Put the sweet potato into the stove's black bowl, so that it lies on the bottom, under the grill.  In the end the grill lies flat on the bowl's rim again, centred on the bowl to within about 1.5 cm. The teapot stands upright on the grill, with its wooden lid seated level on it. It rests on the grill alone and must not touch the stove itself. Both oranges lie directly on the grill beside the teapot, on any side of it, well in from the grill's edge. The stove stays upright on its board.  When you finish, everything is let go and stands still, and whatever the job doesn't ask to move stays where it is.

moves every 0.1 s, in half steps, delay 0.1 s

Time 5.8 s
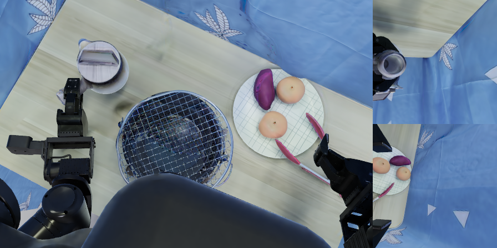C580 R580665272520561577597502474108e550654159 L432710311492527596512405528032e408644199

L481562518e502524544
L488548513e499520541
L500528511
L504522509
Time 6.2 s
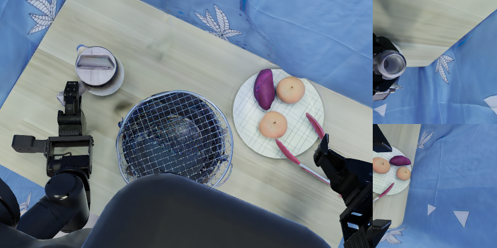C580 R580665272520561577597502474108e550654159 L429721312492527596512405528032e409648205

L503514507
L505508507
L504502505e491502516
Le489500515
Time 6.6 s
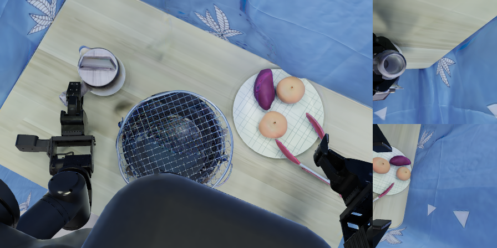C580 R580665272520561577597502474108e550654159 L429725313492525596512404526032e411650207

hold
hold
hold
L503498501500500500527
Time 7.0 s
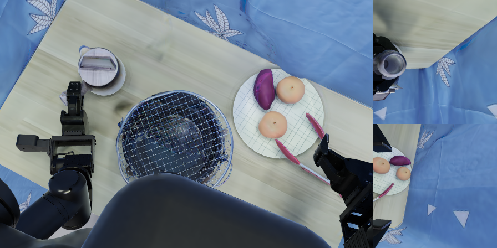C580 R580665272520561577597502474108e550654159 L429725313492525596513404526032e410650209

L503498501500500500527
L501498502500500500522
L498498501500498500506
hold
